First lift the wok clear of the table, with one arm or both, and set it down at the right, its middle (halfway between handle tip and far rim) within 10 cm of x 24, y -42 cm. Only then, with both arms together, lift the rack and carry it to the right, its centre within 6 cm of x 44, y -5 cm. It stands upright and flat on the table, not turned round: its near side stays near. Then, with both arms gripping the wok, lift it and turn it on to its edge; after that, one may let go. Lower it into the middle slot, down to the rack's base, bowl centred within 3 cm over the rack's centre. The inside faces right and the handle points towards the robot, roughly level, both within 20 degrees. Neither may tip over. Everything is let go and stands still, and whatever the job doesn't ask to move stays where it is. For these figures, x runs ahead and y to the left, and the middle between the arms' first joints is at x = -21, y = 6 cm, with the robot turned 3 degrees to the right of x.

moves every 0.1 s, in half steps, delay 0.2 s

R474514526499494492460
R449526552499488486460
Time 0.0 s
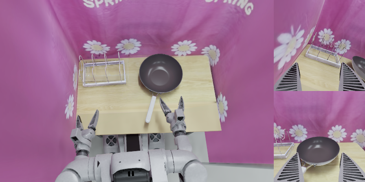C569 R547775345491536593600503509119e540735184 L422776319493537593593468520119e448710164

R427534576500484480476
R416538589500482476500
R413536597500480474500
R415534597502480474500
R419532597502482474500
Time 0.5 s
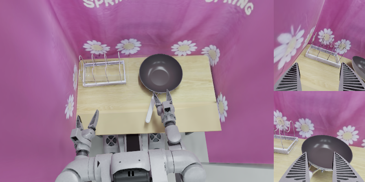C569 R528785362485541590596486523074e547754200 L422776319493537593593468520119e448710164

R419534597500482472500
R421532599500482472500
R423532602502482474500
R438524585502486480500
R452518568501488484500
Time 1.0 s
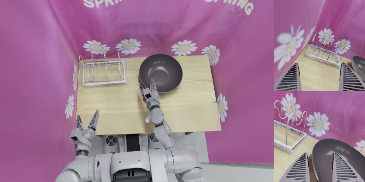C569 R505797384479546586585465539074e551772230 L422776319493537593593468520119e448710164

R475508538501494490500
R497500516
hold
hold
hold
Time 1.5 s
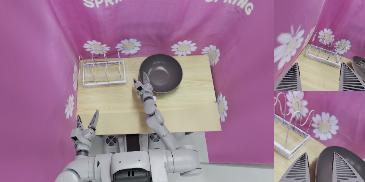C569 R498799393478547586581459543074e550775245 L422776319493537593593468520119e448710164

R510530503492504495500
R517558508487506493500
R517564512487506493480
R515560511489506493480
R513550507492504497492
R511540507
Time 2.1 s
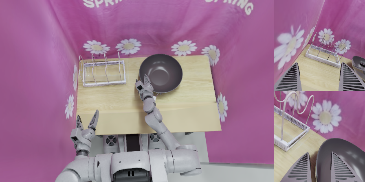C569 R502812394484556582580459543053e548775248 L422776319493537593593468520119e448710164

R505520507500500500460
R500510500500500500460
R498500500500500502466
R500498502500500502490
R500498502502500502494
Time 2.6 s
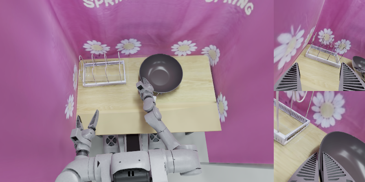C569 R504817395486557581580459543009e547775249 L422776319493537593593468520119e448710164

R500498500502500502494
R500480500501496488494
R504464500500492478494
R515438509504492478494
R530418521508496481493e524498546
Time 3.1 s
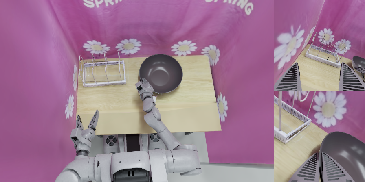C569 R502817393486560579576455547008e549775252 L422776319493537593593468520119e448710164

R534416521507500489492e517498538
R528420519506502497491
R519450514506500499491
R511470513506500499491
R505482510
